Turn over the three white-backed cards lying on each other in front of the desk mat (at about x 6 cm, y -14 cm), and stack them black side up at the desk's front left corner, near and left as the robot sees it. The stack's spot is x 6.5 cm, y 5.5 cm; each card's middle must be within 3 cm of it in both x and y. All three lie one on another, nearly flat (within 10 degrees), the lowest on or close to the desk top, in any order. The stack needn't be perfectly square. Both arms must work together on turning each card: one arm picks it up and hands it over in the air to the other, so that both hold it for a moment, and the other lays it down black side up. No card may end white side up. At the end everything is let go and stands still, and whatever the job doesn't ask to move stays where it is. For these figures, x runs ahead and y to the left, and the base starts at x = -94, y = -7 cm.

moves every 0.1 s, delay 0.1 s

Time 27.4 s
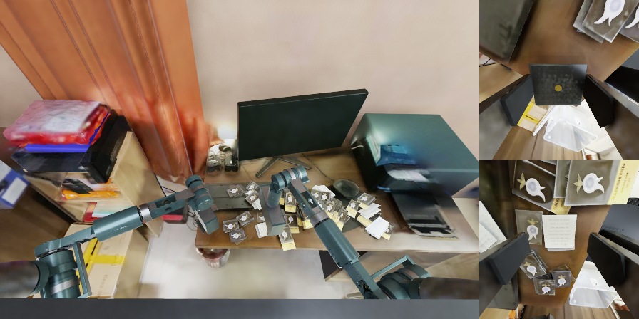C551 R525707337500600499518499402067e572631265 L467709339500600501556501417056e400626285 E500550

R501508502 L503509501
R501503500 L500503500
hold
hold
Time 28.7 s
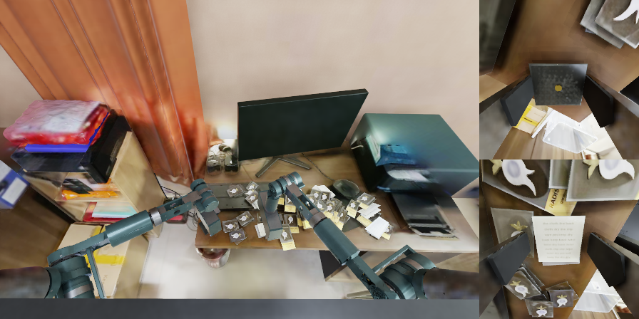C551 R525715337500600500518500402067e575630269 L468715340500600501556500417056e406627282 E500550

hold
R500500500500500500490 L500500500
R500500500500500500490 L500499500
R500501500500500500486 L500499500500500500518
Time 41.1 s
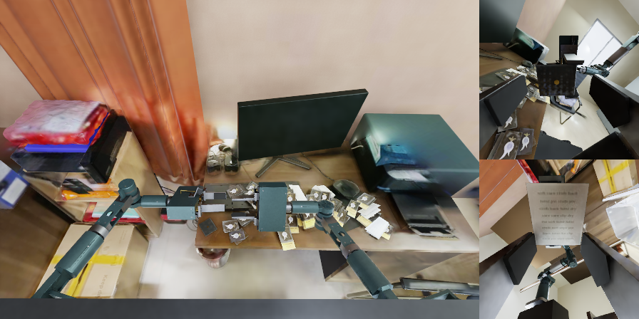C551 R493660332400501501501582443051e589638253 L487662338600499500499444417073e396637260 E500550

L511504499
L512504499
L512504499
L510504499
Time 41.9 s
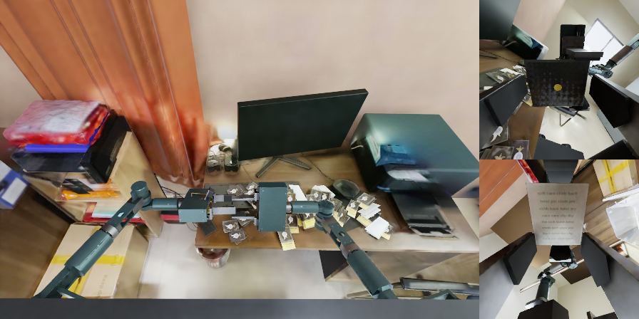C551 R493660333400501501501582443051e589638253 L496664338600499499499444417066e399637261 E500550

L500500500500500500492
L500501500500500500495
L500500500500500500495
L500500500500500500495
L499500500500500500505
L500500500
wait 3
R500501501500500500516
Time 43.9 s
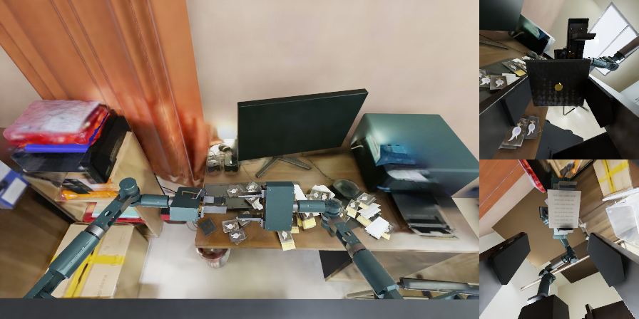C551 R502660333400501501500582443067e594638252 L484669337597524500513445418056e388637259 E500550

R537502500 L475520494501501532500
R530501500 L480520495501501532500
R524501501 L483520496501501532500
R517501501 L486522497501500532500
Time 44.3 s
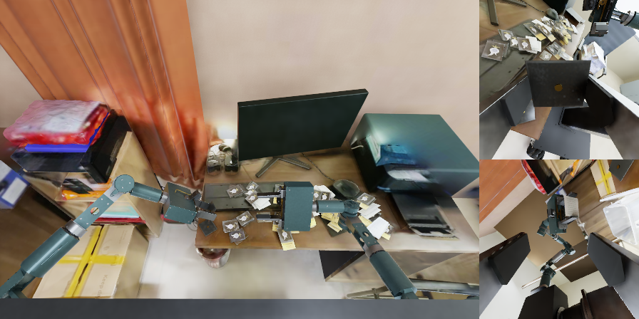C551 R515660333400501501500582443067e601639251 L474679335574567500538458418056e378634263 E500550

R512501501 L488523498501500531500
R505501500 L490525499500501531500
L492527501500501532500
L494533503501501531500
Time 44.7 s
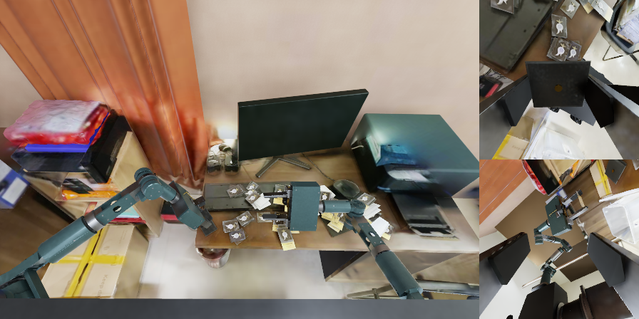C551 R518660333400501501501582443067e602638251 L468691335533594500553481417056e384631273 E500550

L496537504501501530500
L500536505500500521500e547498511
L504532507500500512500e539500502
L504527504499500505500
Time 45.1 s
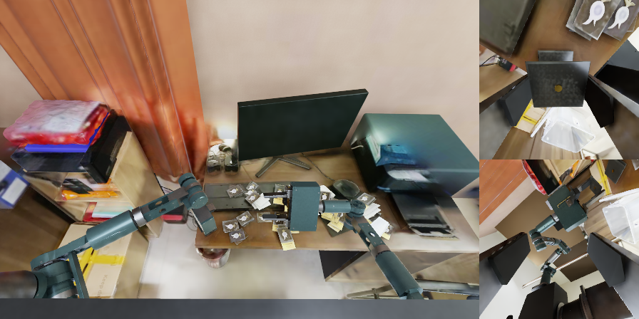C551 R518660333400501501501582443067e602638251 L466704337503600501556499417056e399629281 E500550

L503520505
L502512505
L501507503
L501505502e507502497
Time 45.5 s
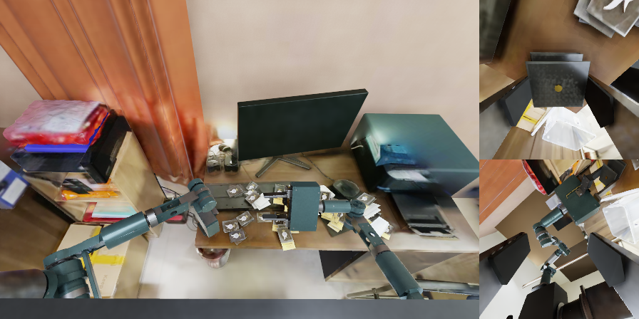C551 R518660333400501501501582443067e602638251 L467712338500600499556499417056e405628281 E500550

L501505502e507502497
L503504501
L501503501
hold
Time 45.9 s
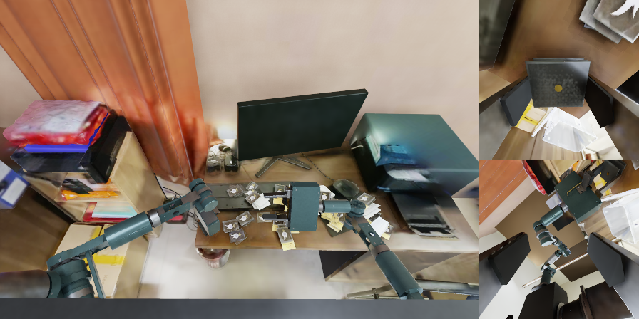C551 R518660333400501501501582443067e602638251 L467714339500600500556500417056e406628281 E500550

hold
hold
hold
L500500500500500500518
L500500500500500500518
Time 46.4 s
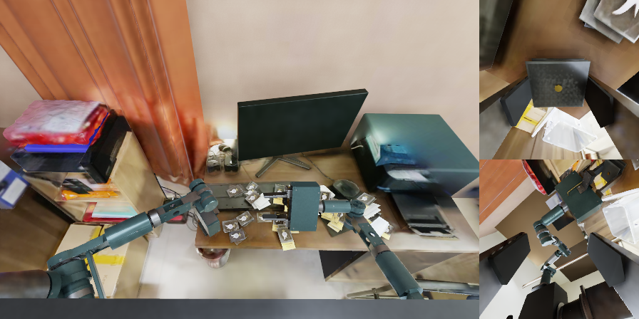C551 R518660333400501501501582443067e602638251 L467714339500600500556500417067e407628281 E500550

L500501500500500500506
hold
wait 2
L500489500
L499478500
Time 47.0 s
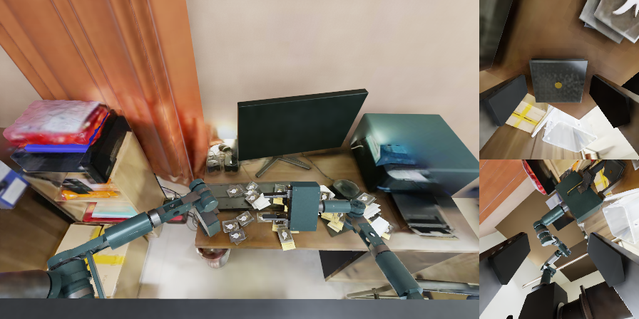C551 R518660333400501501501582443067e602638251 L467713339500600500556500417074e406628281 E500550

L495464501
L490454501
L483453502
L478455502
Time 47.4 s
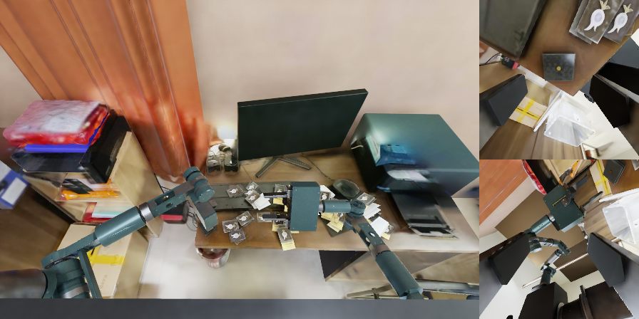C551 R518660333400501501501582443067e602638251 L465694339501600500555499417074e402628281 E500550

L479467501
L483478501
L491490501
L498497501
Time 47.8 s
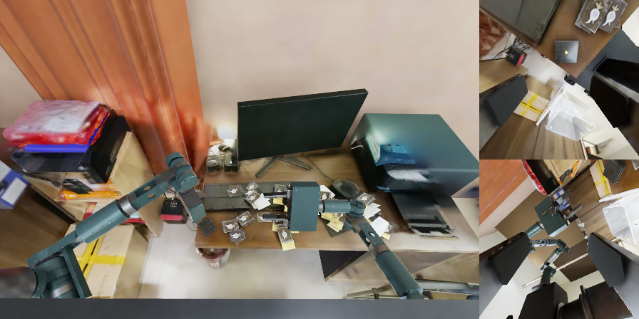C551 R518660333400501501501582443067e602638251 L457684339501600500556500417074e396628282 E500550

hold
hold
hold
hold
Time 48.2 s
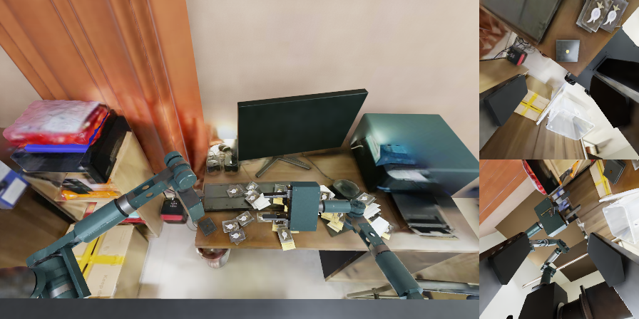C551 R518660333400501501501582443067e602638251 L457684339501600500556500417074e396628282 E500550

hold
hold
hold
hold
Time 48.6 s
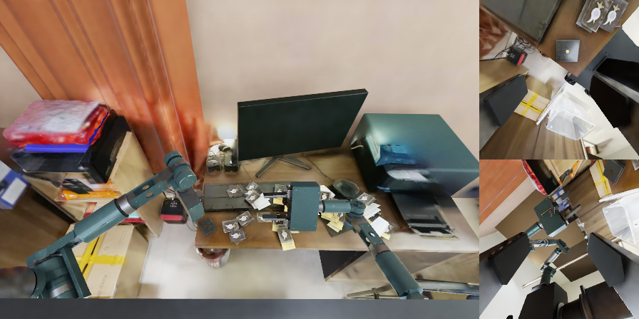C551 R518660333400501501501582443067e602638251 L457684339501600500556500417074e396628282 E500550

hold
hold
hold
hold
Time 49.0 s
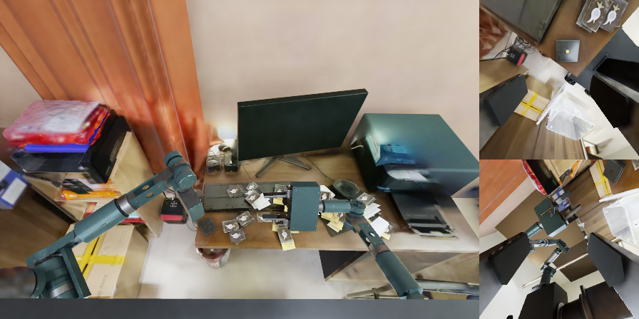C551 R518660333400501501501582443067e602638251 L457684339501600500556500417073e396628282 E500550

done
